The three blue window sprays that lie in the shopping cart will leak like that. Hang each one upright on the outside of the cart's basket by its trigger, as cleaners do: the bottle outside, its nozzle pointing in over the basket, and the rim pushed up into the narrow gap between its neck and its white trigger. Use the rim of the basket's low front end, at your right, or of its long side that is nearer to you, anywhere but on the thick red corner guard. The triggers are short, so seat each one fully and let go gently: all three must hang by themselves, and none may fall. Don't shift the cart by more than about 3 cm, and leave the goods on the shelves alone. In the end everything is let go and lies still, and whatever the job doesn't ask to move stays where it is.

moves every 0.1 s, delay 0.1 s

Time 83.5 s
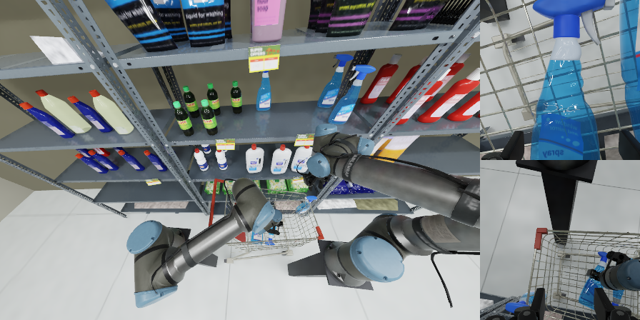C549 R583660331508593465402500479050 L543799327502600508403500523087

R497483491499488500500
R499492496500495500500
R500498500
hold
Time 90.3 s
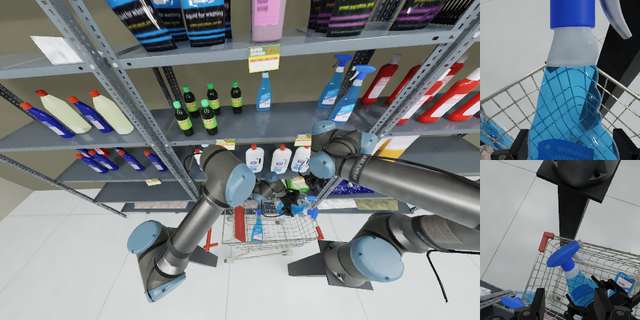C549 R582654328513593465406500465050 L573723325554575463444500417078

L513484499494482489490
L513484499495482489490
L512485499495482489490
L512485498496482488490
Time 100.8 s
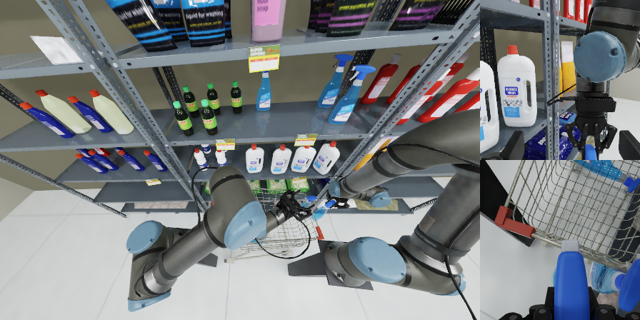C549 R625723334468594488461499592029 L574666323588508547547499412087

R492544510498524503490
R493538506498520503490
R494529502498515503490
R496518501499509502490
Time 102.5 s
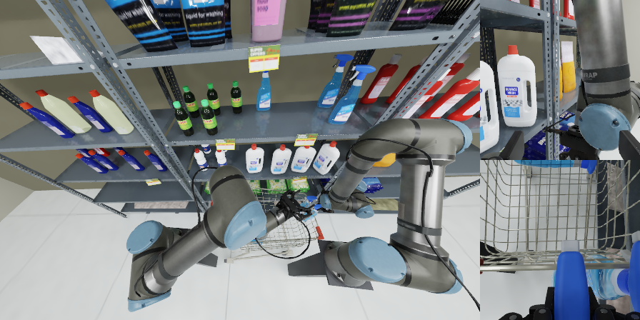C549 R617743338461592499496500600029 L574666323588508547547499412087

R496507500
R497507500
R498505500
R498505500
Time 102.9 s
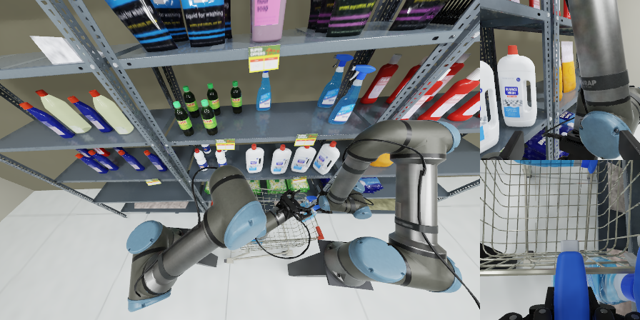C549 R616746338461592499496500600029 L574666323588508547547499412087

R498505500
R498504500
R499504500
R499504500
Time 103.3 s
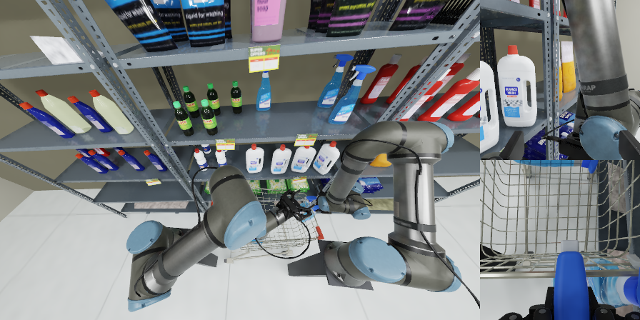C549 R615747338461592499496500600029 L574666323588508547547499412087

R499504500
R499504500
R499504500
R499504500
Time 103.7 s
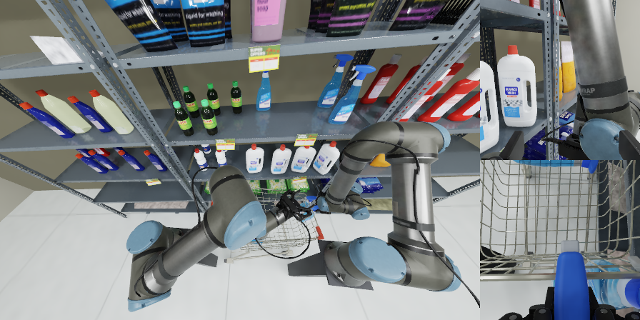C549 R615748338461592499496500600029 L574666323588508547547499412087

R500503499
R500503499
R500503500
R500503500
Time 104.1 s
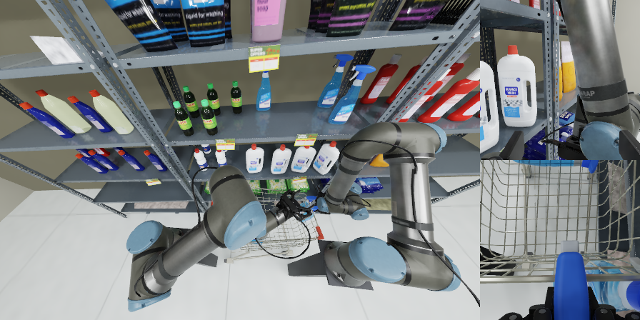C549 R614749338461592499496500600029 L574666323588508547547499412087

R501503500
R501503499
R501503500
R501502500
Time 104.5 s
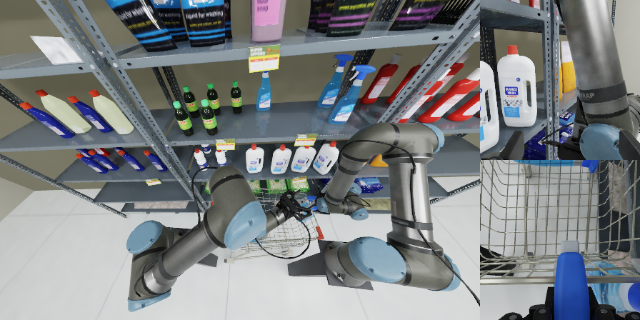C549 R614750338461592499496500600029 L574666323588508547547499412087

R500500500
hold
hold
hold
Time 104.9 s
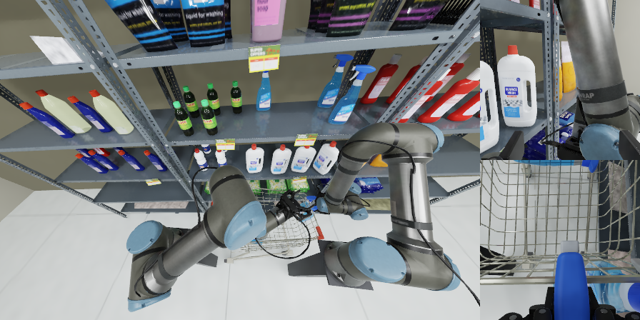C549 R614750338461592499496500600029 L574666323588508547547499412087

R500500500500500500521
R500500500500500500521
R500500500500500500521
R500500500500500500515
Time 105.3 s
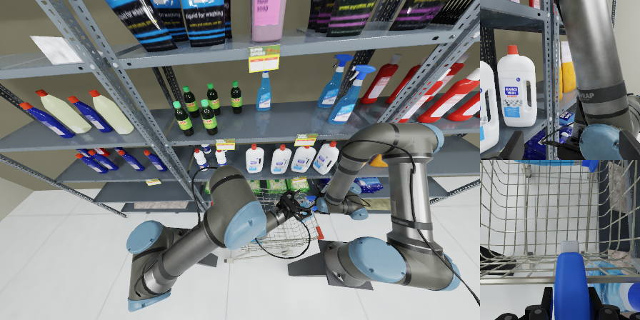C549 R614750338461592499496500600041 L574666323588508547547499412087

hold
hold
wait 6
R502495500
R505489500
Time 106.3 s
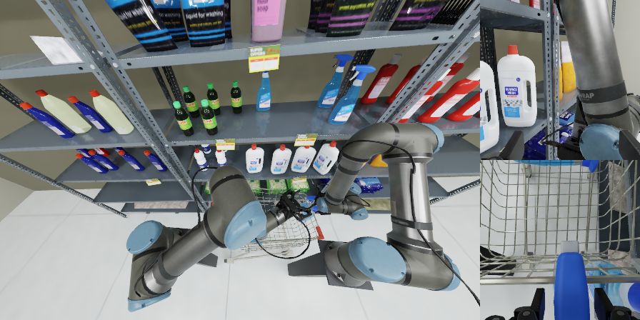C549 R614750338461592499496500600050 L574666323588508547547499412087

R510477500
R514470500
R513466501
R511467500
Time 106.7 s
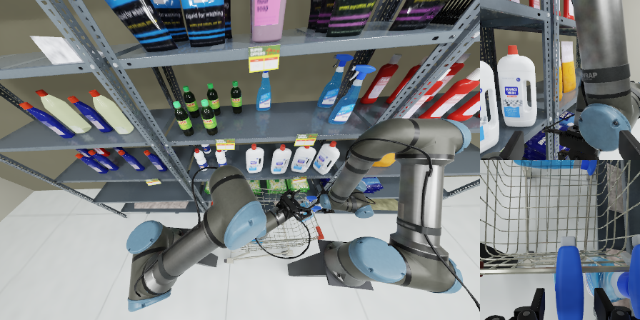C549 R618741338461592499496500600050 L574666323588508547547499412087

R509467500
R509467500
R505479500
R502491500
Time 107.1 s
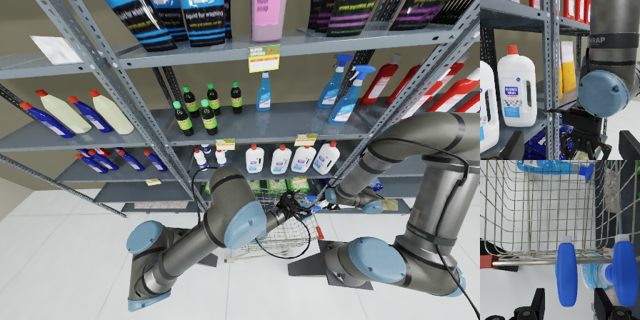C549 R621730339461592499496500600050 L574666323588508547547499412087

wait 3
L501504501
L502515504497499503500
L504531509493498506500
L505550514488497510500
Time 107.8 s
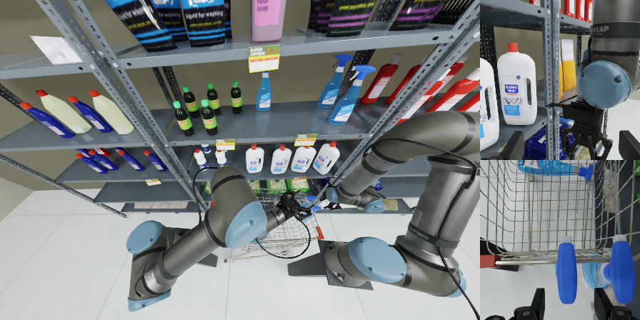C549 R621729339461592499496500600050 L575668324588510547548498412087

L505566518485495512500
L502580520481494515500
L496592521479492518500
L489601520477490520500
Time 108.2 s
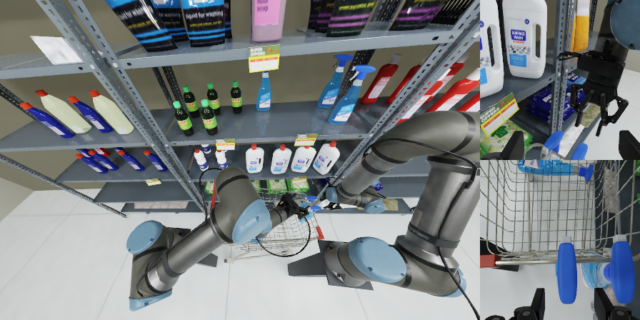C549 R621729339461592499496500600050 L576692330581533548554489417087

L481609518476488521500
L472612514475486522500
L462613510475485523500
L454610504476483524500
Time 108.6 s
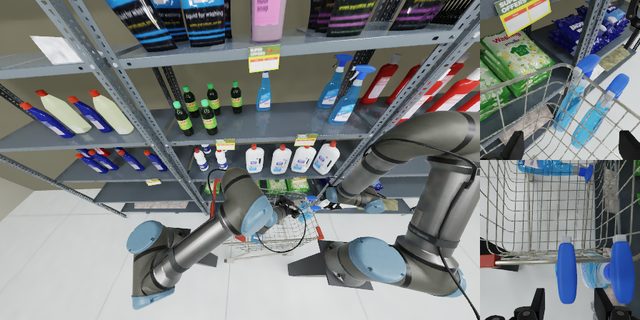C549 R621729339461592499496500600050 L569731337560567544570482431087

L446606500477482524500
L441598495479481524500
L436589490480482524500
L435578486482482523500
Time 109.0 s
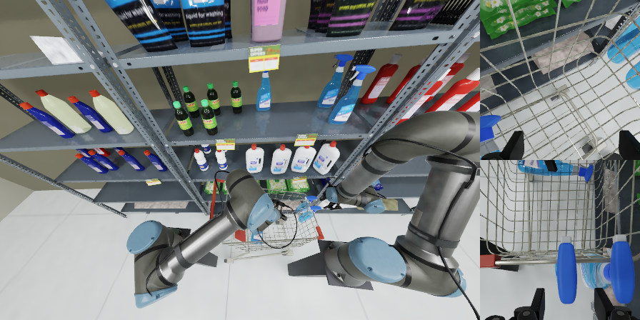C549 R621729339461592499496500600050 L549768336528591531588489453087

L436567483484483522500
L442556482487485520500
L448544483489487517500
L456534485492489514500
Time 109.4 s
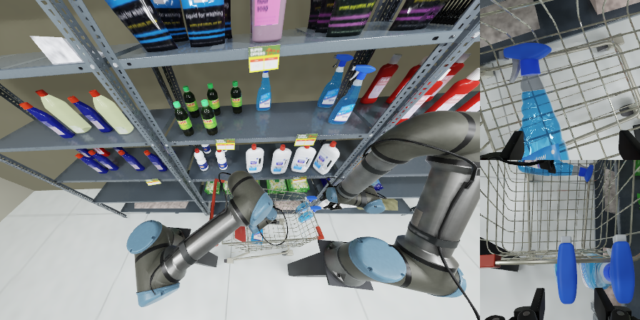C549 R621729339461592499496500600050 L527791330497599514596507472087

L466524488494492511500
L480515492496495507500
L491506497498498503500
L497502498
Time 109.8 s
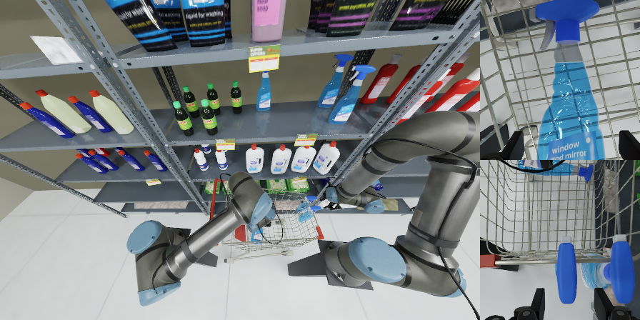C549 R621729339461592499496500600050 L516799327484598506597517481087

L499501499
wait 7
R499498501
R498493504500502500500
R495486508500504499500
R492477512501506498500
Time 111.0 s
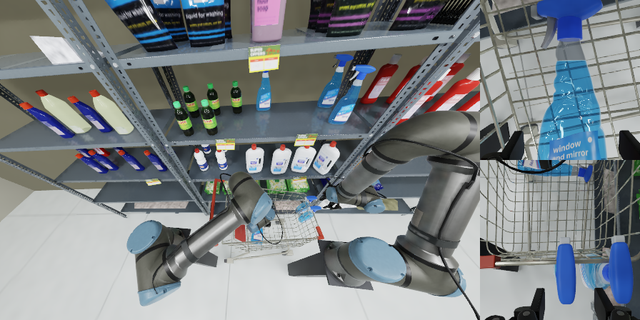C549 R621727339461592499497500600050 L516799326483598506597518481087

R488470514501508497500
R485464516501510497500
R482459518501512497500
R479455517502513497500
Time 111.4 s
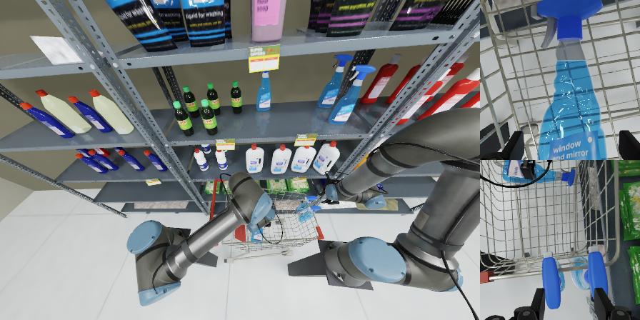C549 R616717345465593504508499600050 L516799326483598506597518481087

R476450515503514497500
R473448512503515498500
R471446510503516500500
R470447506504517501500
